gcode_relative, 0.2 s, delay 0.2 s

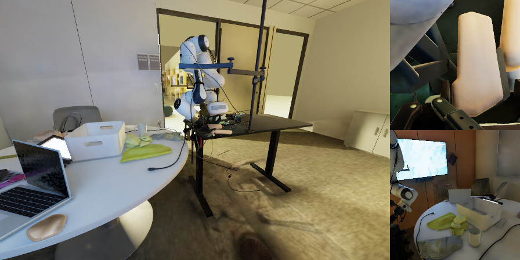R 110 257 143, -76 -27 -59, 5 88 -47, 69. Camera 519 1218 445, -28 -91 -30, -96 29 0

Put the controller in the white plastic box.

G91 G1 X-0.3 Y1.2 Z-0.9 A0.2 B-0.1 C-0.1 S29.1
